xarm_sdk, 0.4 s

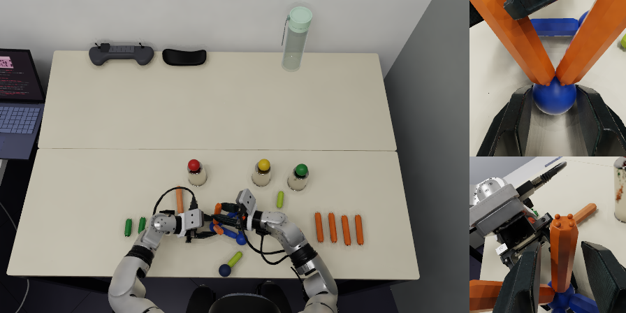R 309 47 82, 30 94 -19, 85 -35 -40, 32. L 284 62 20, 4 -87 -49, -100 -4 -1, 34. Camera 39 2 1020, 42 -1 -91, -4 -100 -1
right.set_servo_cartesian([309.2, 46.7, 82.3, -114.9, -63.6, 5.0])
right.set_gripper_position(333)
left.set_servo_cartesian([283.7, 62.3, 19.7, -178.4, -61.0, -88.9])
left.set_gripper_position(351)

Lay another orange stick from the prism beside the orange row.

right.set_servo_cartesian([309.4, 46.7, 82.3, -115.1, -63.9, 5.1])
right.set_gripper_position(0)
left.set_gripper_position(0)
